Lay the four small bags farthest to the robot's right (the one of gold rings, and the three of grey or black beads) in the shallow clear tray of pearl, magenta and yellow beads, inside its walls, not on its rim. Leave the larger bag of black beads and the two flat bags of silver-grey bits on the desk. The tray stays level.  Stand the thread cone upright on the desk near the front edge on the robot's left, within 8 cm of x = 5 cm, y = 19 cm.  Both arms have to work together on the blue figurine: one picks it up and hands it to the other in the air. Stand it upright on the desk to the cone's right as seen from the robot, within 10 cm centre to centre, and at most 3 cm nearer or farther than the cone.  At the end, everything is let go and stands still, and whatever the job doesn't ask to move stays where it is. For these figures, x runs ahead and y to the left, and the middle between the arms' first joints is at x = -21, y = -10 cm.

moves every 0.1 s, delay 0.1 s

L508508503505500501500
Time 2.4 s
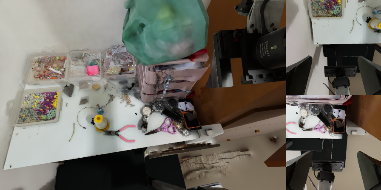C562 R554568297492589545599501516087 L419568276495588547599498513087

L516516507511500502500
L525522509516499502500
L529516515522499504500
L518503518520497504500
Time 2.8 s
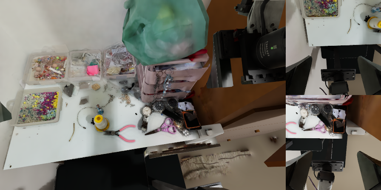C562 R554568297492589545599501516087 L425578275497587550599498511087

L516504522519496503493
L517509524517495502493
L516509517513496502495
L517507516513496502494
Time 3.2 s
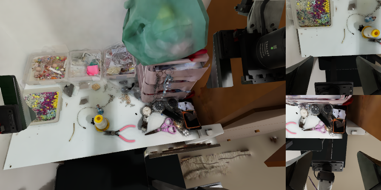C562 R554568297492589545599501516087 L432585279495580560600499510081

L518507519514495502494
L516506514511496501500
L517508515509496500494
L518510517508495500495
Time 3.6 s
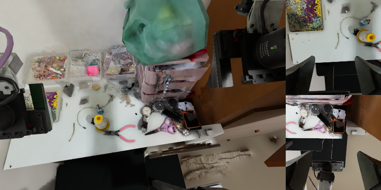C562 R554568297492589545599501516087 L439591282494577564600500510075

L516508513506496500500
L519513513503496500494
L520517516501495500494
L518516513500496500500
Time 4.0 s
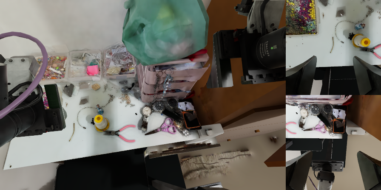C562 R554568297492589545599501516087 L445595285493575566599500510067

L519520512497496499495
L520520513496495499495
L518515511497496499500
L521517512494496498500
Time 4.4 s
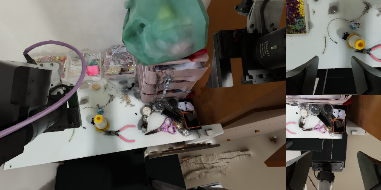C562 R554568297492589545599501516087 L454606287493581558599501511061

L521514513493496498500
L519509513495497498500
L519509510493497498500
L517507507492497498500
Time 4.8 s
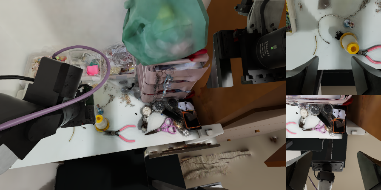C562 R554568297492589545599501516087 L458612290493585552599501512061

L518507507491498498500
L516509502490499498500
L512505497492499498500
L511503496492499498500
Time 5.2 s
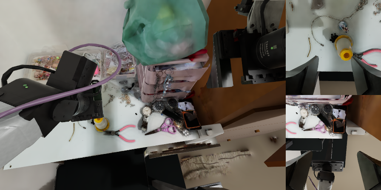C562 R554568297492589545599501516087 L462615293492589545599501515061

L511502496492500497500
L512504497492500497500
L512505496491500498500
L511505495491500498500
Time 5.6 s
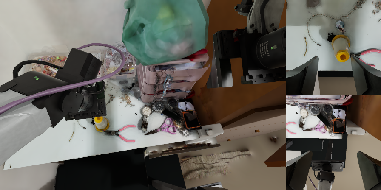C562 R554568297492589545599501516087 L464617294493591541599501515061

L512504496491501498500
L509502494493501498500
L508500494494500498500
L506498493496500499500
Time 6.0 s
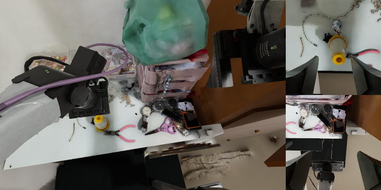C562 R554568297492589545599501516087 L466619295494593536599501515061

L506498494496500499500
L505498494496501499500
L505498494496501499500
L504498495497500499500
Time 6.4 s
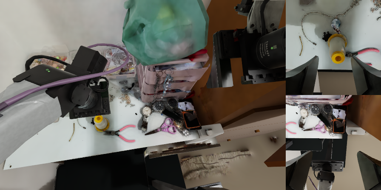C562 R554568297492589545599501516087 L467619295494593535599500515061

L502500496
L501500497
hold
hold
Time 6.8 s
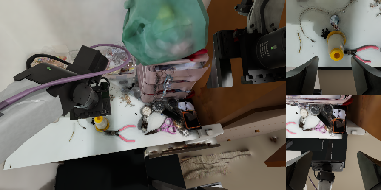C562 R554568297492589545599501516087 L467618293495594533599500515061

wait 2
L502506499
L505513497
L504521497
L501526497
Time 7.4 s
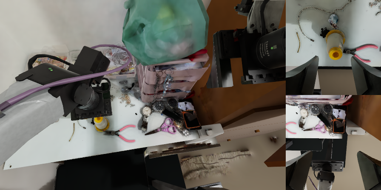C562 R554568297492589545599501516087 L469620292495595532599500515061

L499523500
L499520502
L500517503
L499517502
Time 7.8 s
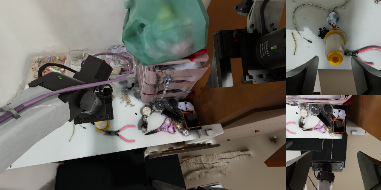C562 R554568297492589545599501516087 L469625292495595531599500515061

L499517502
L499515501
L499514501
L499514501
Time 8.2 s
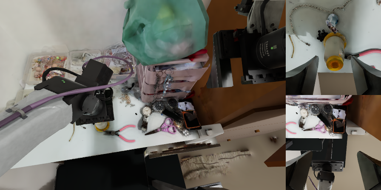C562 R554568297492589545599501516087 L469628292495595531599500515061

L498514500
L498513500
L498510500
L498508500
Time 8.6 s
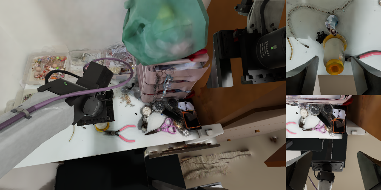C562 R554568297492589545599501516087 L469629292495595532599500515061

L498507499
L498507499
L498507499
L498506499
